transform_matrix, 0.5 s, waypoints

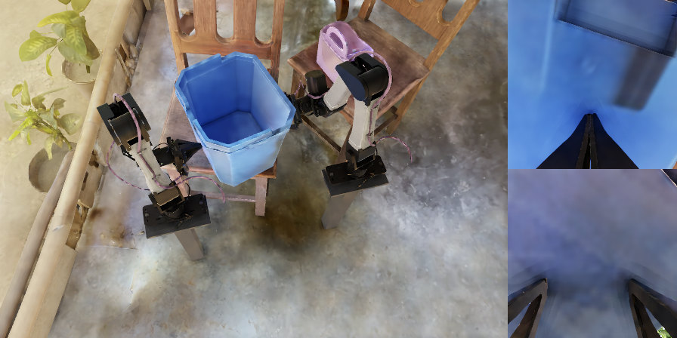R 228 -73 113, -10 99 -11, -75 -15 -65, 78. L 169 194 115, 17 -98 -10, 95 19 -26, 0. Camera -469 160 1166, 44 -11 -89, -23 -97 0
right matrix: 0.658 -0.747 -0.099 0.228 -0.019 -0.148 0.989 -0.073 -0.753 -0.648 -0.112 0.113; gripper: 0.078
left matrix: -0.275 0.947 0.168 0.169 0.049 0.188 -0.981 0.194 -0.960 -0.262 -0.099 0.115; gripper: 0.000

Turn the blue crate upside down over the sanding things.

right matrix: 0.750 -0.617 -0.240 0.213 0.169 -0.173 0.970 -0.060 -0.640 -0.768 -0.025 0.184
left matrix: -0.276 0.945 0.175 0.180 0.021 0.188 -0.982 0.190 -0.961 -0.267 -0.072 0.179
